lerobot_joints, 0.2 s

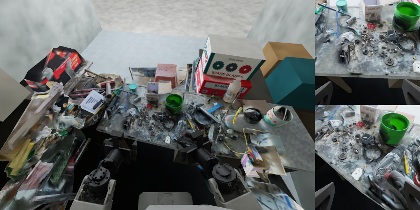R joints 33 -11 17 138 4 -46 7, 361 -71 195, 76 34 -55, 41 -91 0, 89. L joints -39 12 0 -140 8 43 3, 365 203 199, 82 -17 -55, -20 -98 -1, 89. Torso joints -39. Base. Head 0 55. Camera 162 58 766, 57 0 -82, -1 -100 -1
{"right_j1.pos": 33.3, "right_j2.pos": -11.1, "right_j3.pos": 16.6, "right_j4.pos": 138.0, "right_j5.pos": 4.3, "right_j6.pos": -46.1, "right_j7.pos": 6.6, "right_grip.pos": 99, "left_j1.pos": -39.1, "left_j2.pos": 12.4, "left_j3.pos": 0.3, "left_j4.pos": -140.2, "left_j5.pos": 7.6, "left_j6.pos": 43.4, "left_j7.pos": 3.1, "left_grip.pos": 99, "t1.pos": -39.4, "forward.pos": 0.0, "left.pos": 0.0, "turn_left.pos": 0.0, "pan.pos": 0.0, "tilt.pos": 55.4}

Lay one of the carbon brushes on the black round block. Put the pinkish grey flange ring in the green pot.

{"right_j1.pos": 33.3, "right_j2.pos": -11.1, "right_j3.pos": 16.6, "right_j4.pos": 138.0, "right_j5.pos": 4.3, "right_j6.pos": -46.1, "right_j7.pos": 6.6, "right_grip.pos": 99, "left_j1.pos": -39.1, "left_j2.pos": 12.4, "left_j3.pos": 0.3, "left_j4.pos": -140.2, "left_j5.pos": 7.6, "left_j6.pos": 43.4, "left_j7.pos": 3.1, "left_grip.pos": 99, "t1.pos": -39.4, "forward.pos": 9.7, "left.pos": 0.6, "turn_left.pos": -0.2, "pan.pos": 0.0, "tilt.pos": 55.4}
